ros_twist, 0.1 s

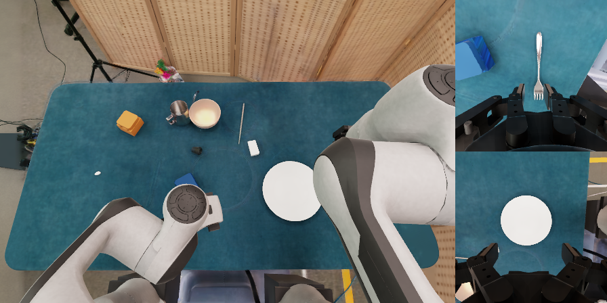R 335 -256 325, 2 0 -100, -100 1 -2, 85. L 228 113 113, -2 19 -98, -97 -26 -3, 28. Camera 162 -20 871, 36 1 -93, 3 -100 0

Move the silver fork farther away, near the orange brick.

right_twist: {linear: {x: 0.000, y: 0.000, z: 0.000}, angular: {x: 0.00, y: 0.00, z: 0.00}}
right_gripper: {position: 0.085}
left_twist: {linear: {x: -0.002, y: -0.008, z: -0.068}, angular: {x: 0.00, y: 0.00, z: 0.00}}
left_gripper: {position: 0.028}
